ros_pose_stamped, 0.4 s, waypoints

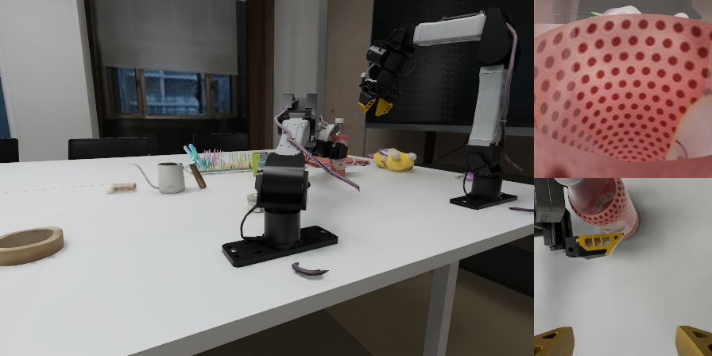R 349 -239 243, 41 13 -90, -7 -98 -17, 55. L 469 -205 88, 3 -97 -23, -100 -4 2, 72. Camera -404 538 219, 88 -43 -21, -44 -90 0
right_pose: {position: {x: 0.3493, y: -0.2390, z: 0.2430}, orientation: {x: -0.975, y: 0.050, z: -0.205, w: 0.076}}
right_gripper: {position: 0.0552}
left_pose: {position: {x: 0.4695, y: -0.2051, z: 0.0884}, orientation: {x: 0.572, y: -0.538, z: 0.440, w: 0.436}}
left_gripper: {position: 0.0724}

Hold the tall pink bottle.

right_pose: {position: {x: 0.3493, y: -0.2390, z: 0.2428}, orientation: {x: -0.975, y: 0.050, z: -0.205, w: 0.077}}
right_gripper: {position: 0.0553}
left_pose: {position: {x: 0.4681, y: -0.2047, z: 0.0841}, orientation: {x: 0.570, y: -0.543, z: 0.437, w: 0.434}}
left_gripper: {position: 0.0896}
